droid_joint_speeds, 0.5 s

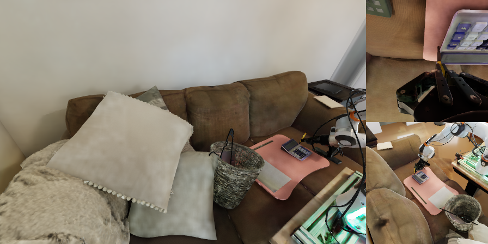R joints -89 87 31 -72 49 150 -135, 581 405 248, -4 79 -61, -100 -5 0, 7. Camera -715 74 1025, 44 69 -57, 86 -51 6

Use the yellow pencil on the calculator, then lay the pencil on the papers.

[-0.03, -0.10, -0.02, -0.22, 0.00, -0.03, -0.14, 1.00]
